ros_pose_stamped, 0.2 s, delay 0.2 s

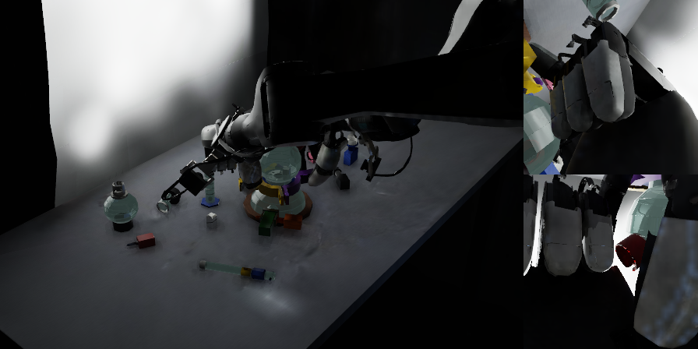R 423 16 62, 28 69 -67, -93 38 0, 24, tips 44 98 67, 46 48 73, 27 74 5, 40 74 -9, 51 73 -27. L 494 113 57, -34 -60 -72, 86 -51 2, 16, tips 36 -94 67, 35 -50 69, 12 -75 5, 24 -76 -10, 38 -77 -26. Camera -248 942 737, 56 -66 -51, -76 -65 0
right_pose: {position: {x: 0.4227, y: 0.0162, z: 0.0619}, orientation: {x: -0.509, y: 0.758, z: 0.227, w: 0.339}}
right_gripper: {position: 0.0237}
right_thumb: {thumb_x: 0.0442, thumb_y: 0.0981, thumb_z: 0.0674}
right_index: {index_x: 0.0456, index_y: 0.0480, index_z: 0.0731}
right_middle: {middle_x: 0.0269, middle_y: 0.0744, middle_z: 0.0045}
right_ring: {ring_x: 0.0403, ring_y: 0.0743, ring_z: -0.0088}
right_little: {little_x: 0.0513, little_y: 0.0729, little_z: -0.0271}
left_pose: {position: {x: 0.4943, y: 0.1134, z: 0.0567}, orientation: {x: 0.808, y: 0.456, z: -0.320, w: 0.191}}
left_gripper: {position: 0.0162}
left_thumb: {thumb_x: 0.0363, thumb_y: -0.0936, thumb_z: 0.0671}
left_index: {index_x: 0.0347, index_y: -0.0504, index_z: 0.0689}
left_middle: {middle_x: 0.0123, middle_y: -0.0746, middle_z: 0.0049}
left_ring: {ring_x: 0.0242, ring_y: -0.0764, ring_z: -0.0097}
left_little: {little_x: 0.0379, little_y: -0.0775, little_z: -0.0258}

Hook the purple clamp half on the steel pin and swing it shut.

right_pose: {position: {x: 0.4259, y: 0.0000, z: 0.0611}, orientation: {x: -0.507, y: 0.760, z: 0.219, w: 0.342}}
right_gripper: {position: 0.0292}
right_index: {index_x: 0.0456, index_y: 0.0481, index_z: 0.0730}
right_ring: {ring_x: 0.0403, ring_y: 0.0743, ring_z: -0.0089}
left_pose: {position: {x: 0.4942, y: 0.1110, z: 0.0578}, orientation: {x: 0.807, y: 0.454, z: -0.323, w: 0.194}}
left_gripper: {position: 0.0000}
left_thumb: {thumb_x: 0.0358, thumb_y: -0.0939, thumb_z: 0.0675}
left_index: {index_x: 0.0347, index_y: -0.0505, index_z: 0.0689}
left_little: {little_x: 0.0379, little_y: -0.0774, little_z: -0.0259}
